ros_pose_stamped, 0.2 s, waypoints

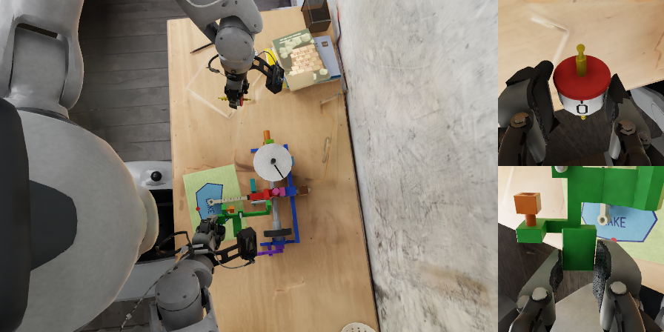R 225 -13 174, 22 59 -78, -1 -80 -60, 26. L 308 319 157, -7 -16 -98, -24 -96 18, 40. Camera 310 -26 949, 2 19 -98, 99 -10 0
right_pose: {position: {x: 0.2245, y: -0.0127, z: 0.1740}, orientation: {x: -0.942, y: 0.040, z: -0.104, w: 0.316}}
right_gripper: {position: 0.0258}
left_pose: {position: {x: 0.3076, y: 0.3188, z: 0.1567}, orientation: {x: 0.989, y: -0.121, z: -0.026, w: 0.086}}
left_gripper: {position: 0.0397}

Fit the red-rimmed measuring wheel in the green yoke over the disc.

right_pose: {position: {x: 0.2231, y: 0.0298, z: 0.1720}, orientation: {x: -0.927, y: 0.035, z: -0.116, w: 0.355}}
right_gripper: {position: 0.0000}
left_pose: {position: {x: 0.3158, y: 0.2584, z: 0.1816}, orientation: {x: 0.987, y: -0.113, z: -0.022, w: 0.111}}
left_gripper: {position: 0.0000}
